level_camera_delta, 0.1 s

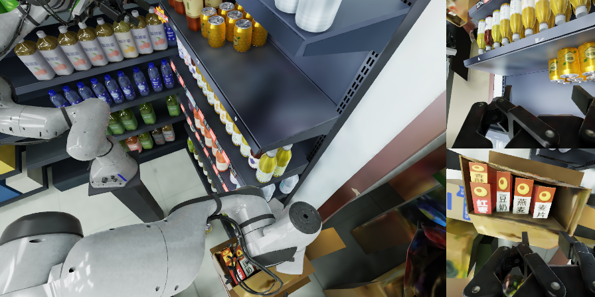R 169 816 121, 1 100 -3, 80 1 60, 50. L -244 390 732, 84 52 -15, 18 0 98, 88. Camera 545, 0 85 53, 100 0 0

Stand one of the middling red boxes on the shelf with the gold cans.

R514534505500507504499 L499497498499503500500
